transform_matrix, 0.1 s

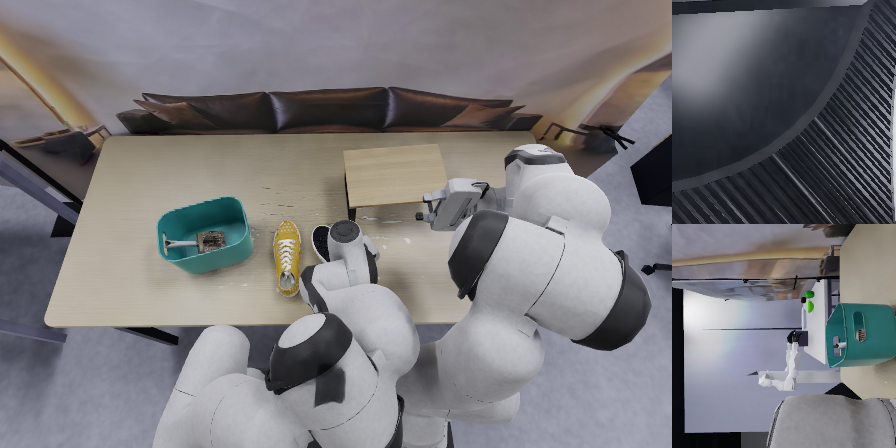R 389 -248 303, 0 100 0, 0 0 -100, 78. L 311 -65 34, -7 -4 -100, 47 -88 0, 67. Camera -14 -26 1065, 44 -1 -90, -4 -100 -1
right matrix: 1.000 -0.005 0.002 0.389 -0.002 -0.001 1.000 -0.248 -0.005 -1.000 -0.001 0.303; gripper: 0.078
left matrix: 0.878 0.474 -0.072 0.311 0.472 -0.881 -0.040 -0.065 -0.082 0.001 -0.997 0.034; gripper: 0.067

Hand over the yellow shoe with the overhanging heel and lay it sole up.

right matrix: 1.000 -0.003 0.001 0.389 -0.001 0.000 1.000 -0.247 -0.003 -1.000 0.000 0.303
left matrix: 0.878 0.474 -0.072 0.310 0.472 -0.881 -0.041 -0.065 -0.083 0.001 -0.997 0.034; gripper: 0.031
